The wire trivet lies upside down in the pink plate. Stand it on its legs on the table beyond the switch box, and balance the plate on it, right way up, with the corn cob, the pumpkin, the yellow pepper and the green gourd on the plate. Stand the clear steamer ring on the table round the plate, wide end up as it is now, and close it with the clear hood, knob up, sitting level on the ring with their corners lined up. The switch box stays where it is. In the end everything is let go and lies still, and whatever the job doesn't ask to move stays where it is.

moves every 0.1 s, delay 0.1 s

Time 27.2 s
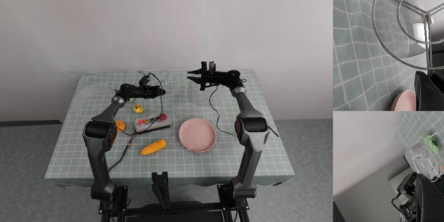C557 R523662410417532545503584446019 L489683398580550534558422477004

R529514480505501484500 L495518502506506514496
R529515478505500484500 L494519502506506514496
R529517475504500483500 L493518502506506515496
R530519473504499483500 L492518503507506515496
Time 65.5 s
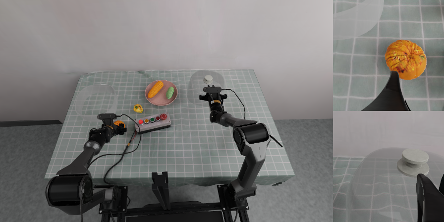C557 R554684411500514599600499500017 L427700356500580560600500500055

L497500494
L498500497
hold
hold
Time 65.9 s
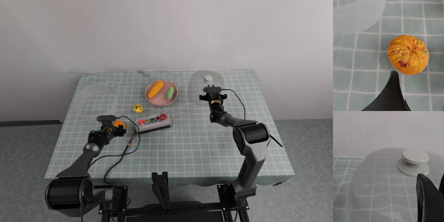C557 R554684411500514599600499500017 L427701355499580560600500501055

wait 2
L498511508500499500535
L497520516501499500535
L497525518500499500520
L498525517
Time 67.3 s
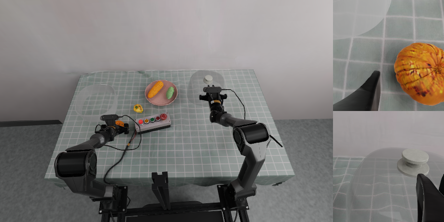C557 R554684411500514599600499500017 L425713364497580560600501504089

L502506508
L502504506
L502502505
L501501504
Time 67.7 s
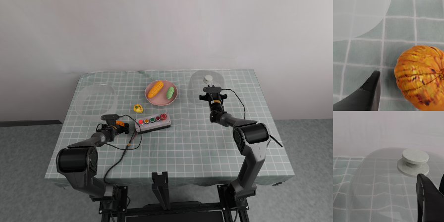C557 R554684411500514599600499500017 L425715365497580560600501503089

L501501503
L501501503
L501501503
hold
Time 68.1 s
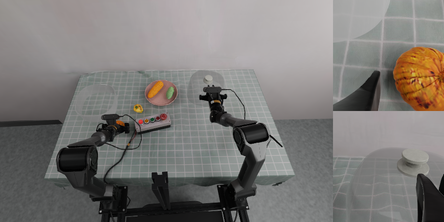C557 R554684411500514599600499500017 L425715366498580560600501503089

hold
hold
hold
hold
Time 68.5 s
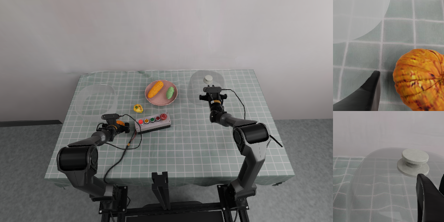C557 R554684411500514599600499500017 L425715366498580560600500503089

hold
hold
L500500500500500499460
L500500500500500499460
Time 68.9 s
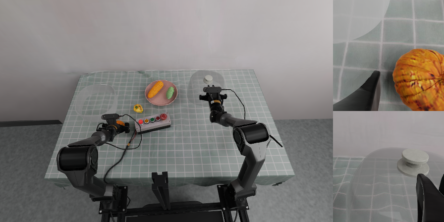C557 R554684411500514599600499500017 L426715366498580560600500503075

L500500500500500500460
L500500499500500500460
L500500499500500500460
L500500500500500500460
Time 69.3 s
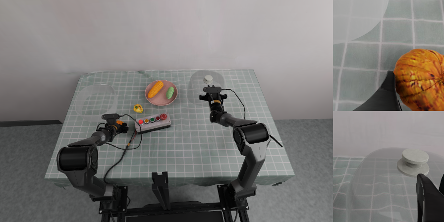C557 R554684411500514599600499500017 L426715366499580560600500502062

L500500499500500500460
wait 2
L500479500
L500460500
L500462500
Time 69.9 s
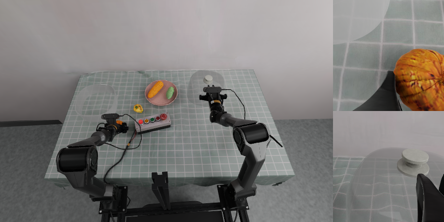C557 R554684411500514599600499500017 L425712366497580560600501503062

L510461510500503498490
L518459519499504498490
L523464527499505499490
L527474529499506500490
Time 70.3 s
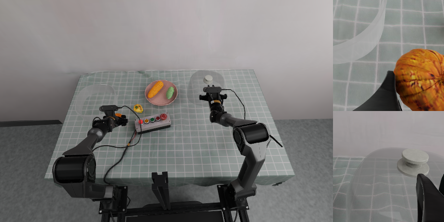C557 R554684411500514599600499500017 L430697372501579561600499500062

L528485529498506500490
L529492528497505500490
L531494528497505500490
L531493527498505501490
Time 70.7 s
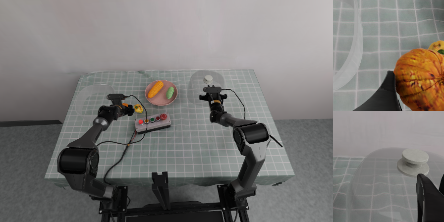C557 R554684411500514599600499500017 L438693382505580560600498494062

L533494526498505501490
L534494525499504501490
L534494524499503501490
L535495522499503501490
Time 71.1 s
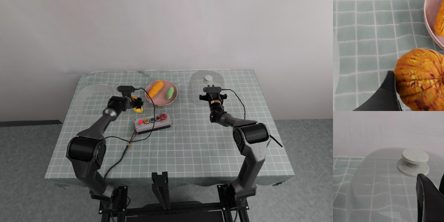C557 R554684411500514599600499500017 L451691392509580559599498488062

L536495521499503502490
L537495520499503502490
L538496518500502502490
L538496516500502501490
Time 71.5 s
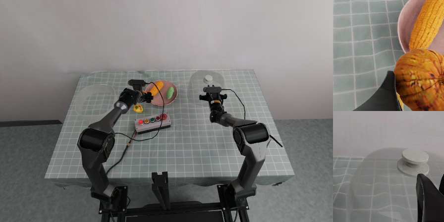C557 R554684411500514599600499500017 L464690400511580559599498484062

L539496515500502501490
L536506513501501502490
L534515510
L529520508501500502490
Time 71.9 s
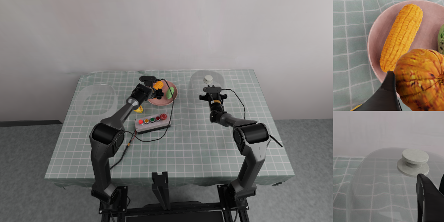C557 R554684411500514599600499500017 L476691404512580559598498482062

L518513505
L508511504
L502511503
L501513503
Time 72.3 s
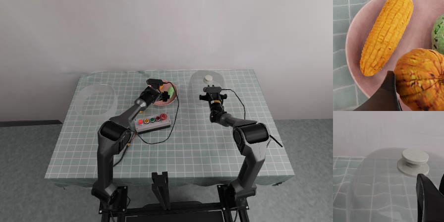C557 R554684411500514599600499500017 L482698405511580559598499482062

L500515501
L499514500
L499511500
L500509500
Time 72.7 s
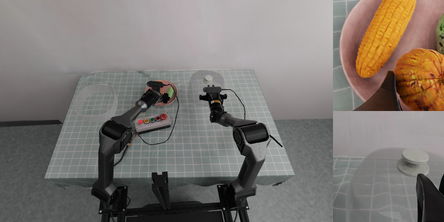C557 R554684411500514599600499500017 L482702405511580559598499482062

L500509500
L499509500
L499508500
L500505499
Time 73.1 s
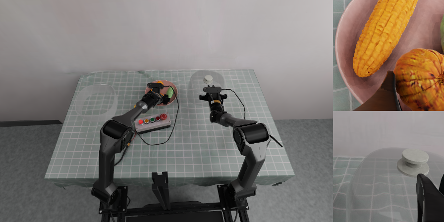C557 R554684411500514599600499500017 L482705406511580560598499483062

L499503500
hold
hold
hold
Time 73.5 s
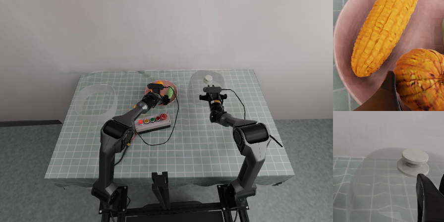C557 R554684411500514599600499500017 L482706406511580560598499483062

hold
L499500499500501501514
L500500499500501500514
L500499499500501500511
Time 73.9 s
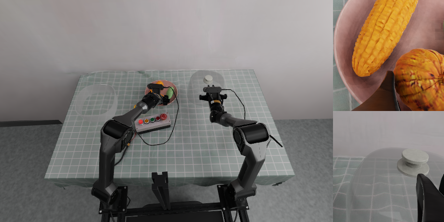C557 R554684411500514599600499500017 L482707406511580560598500482073

hold
hold
hold
L498483490
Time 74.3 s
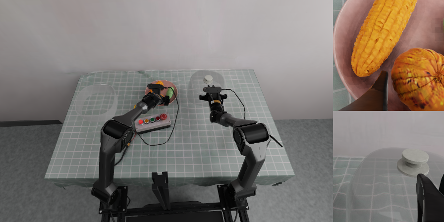C557 R554684411500514599600499500017 L482707405511580560598500481074

L496468480
L486465475
L478470473498501500500
L476482478
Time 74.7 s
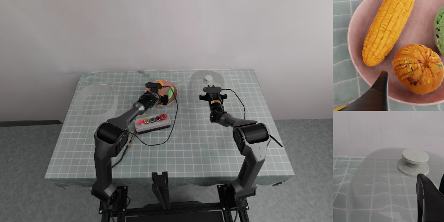C557 R554684411500514599600499500017 L479696399512579560598500480074

L469493480497501500500
L463499481
L464501483
L465500483
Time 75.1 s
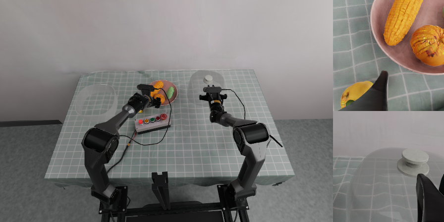C557 R554684411500514599600499500017 L469695393512581558598500479074

L467499482
L469498483
L479498489
L484498491
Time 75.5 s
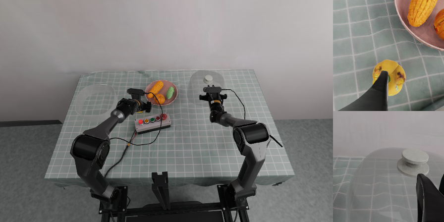C557 R554684411500514599600499500017 L458695387512581558598500479074

L486499491
L486499491
L487499492501499500500
L489499494
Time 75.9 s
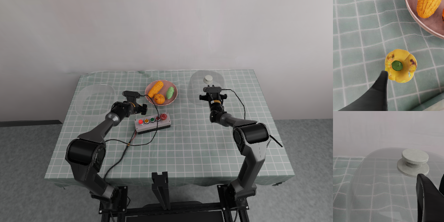C557 R554684411500514599600499500017 L453695384513581558598500478074

L491499495
L492499496
L492499496
L492499496
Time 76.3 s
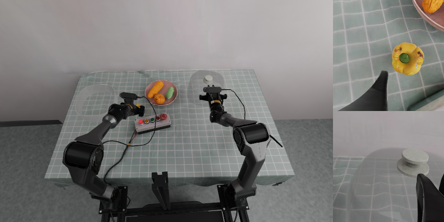C557 R554684411500514599600499500017 L450696382512581558598501479074

L494498497
L496498498
L498498500
L499498500
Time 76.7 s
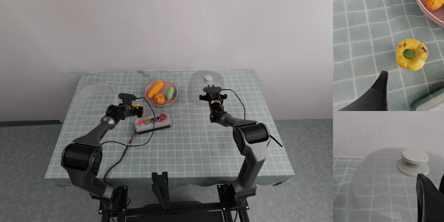C557 R554684411501514599600499500017 L449696381512580558598500479074

hold
hold
hold
hold
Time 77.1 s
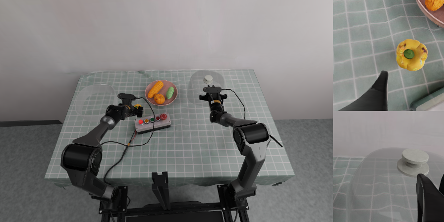C557 R554684411501514599600499500017 L449695381512580558598500479074

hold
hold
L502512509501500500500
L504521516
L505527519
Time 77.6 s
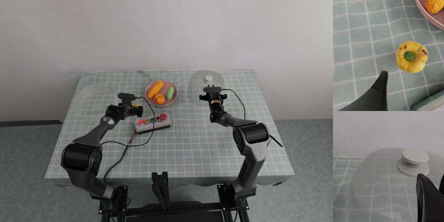C557 R554684411501514599600499500017 L449697383513579560598500479074

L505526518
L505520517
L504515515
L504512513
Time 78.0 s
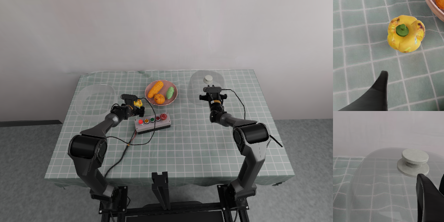C557 R554684411501514599600499500017 L450704387512580559598500480074

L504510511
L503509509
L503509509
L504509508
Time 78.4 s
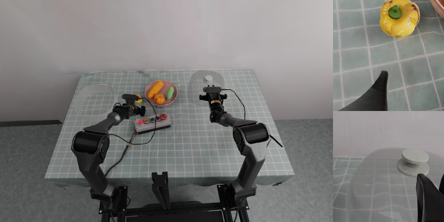C557 R554684411501514599600499500017 L450707389512580559598499480074

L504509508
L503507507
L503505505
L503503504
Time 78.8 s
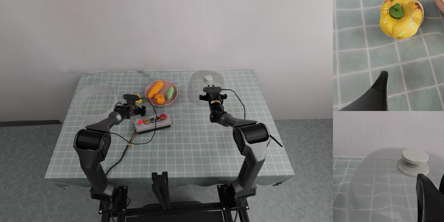C557 R554684411501514599600499500017 L450709391512580559598499481074

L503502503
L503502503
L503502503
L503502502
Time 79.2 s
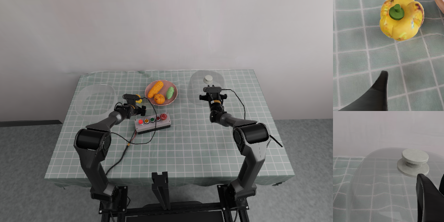C557 R554684411501514599600499500017 L450710391512580559598500480074

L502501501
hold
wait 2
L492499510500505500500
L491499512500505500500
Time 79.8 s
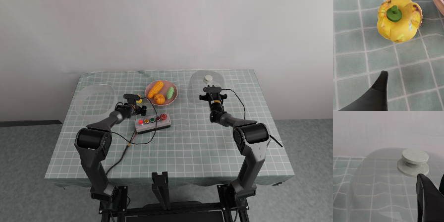C557 R554684411501514599600499500017 L451710392513580559598500479074

L485498519500509500500
L482499521499508499500
L487499515498507500500
L495501514498504499500
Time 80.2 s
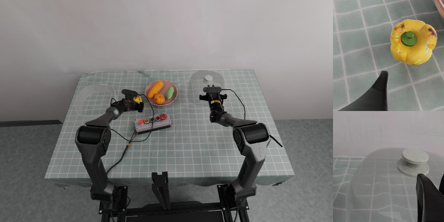C557 R554684411501514599600499500017 L447709399517579559596501471074

L501502513
L503503514
L502503512
L502503509
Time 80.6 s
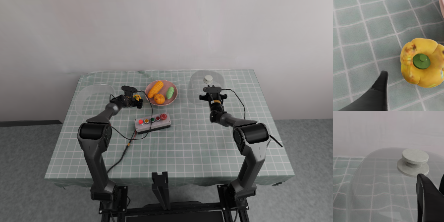C557 R554684411501514599600499500017 L447709405519579559595501469074

L502502507
L502502506498501500500
L503502506
L503502505
